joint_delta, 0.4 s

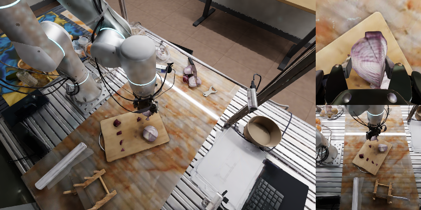R joints 33 -8 0 140 0 58 -86, 396 121 83, 0 0 -100, 88 47 0, 58. Camera 658 -83 790, -31 34 -89, 75 67 0

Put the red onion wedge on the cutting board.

R502471499507501535500476
